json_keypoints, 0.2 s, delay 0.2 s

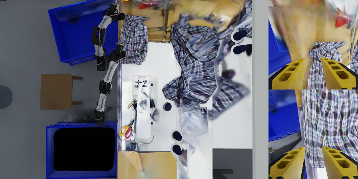R 188 306 69, 14 38 -91, 99 -9 11, 42. L 193 629 69, 51 25 -82, 86 -7 51, 38. Camera 301 -64 2017, 0 2 -100, 100 0 0
{"right": {"points": [170.9, 259.4, 178.0, 157.5, 308.5, 65.1, 218.3, 302.7, 72.1]}, "left": {"points": [131.5, 599.0, 167.3, 217.6, 627.4, 83.5, 168.2, 631.4, 54.0]}}

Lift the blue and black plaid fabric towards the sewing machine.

{"right": {"points": [167.0, 261.0, 168.5, 153.3, 306.0, 53.9, 213.8, 300.7, 60.9]}, "left": {"points": [131.4, 598.9, 167.1, 217.2, 627.3, 83.3, 168.5, 631.5, 54.1]}}
